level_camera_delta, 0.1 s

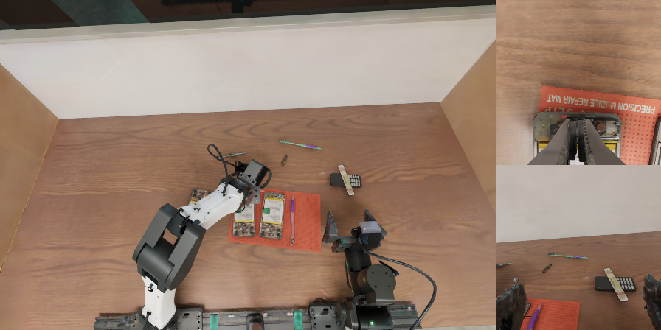R 252 680 213, -2 5 100, 100 3 2, 92. L -30 848 350, 0 92 40, 100 1 -1, 0. Camera 873, -2 88 48, 100 2 0

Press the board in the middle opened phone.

R500500500500500500500 L500506500498500501500
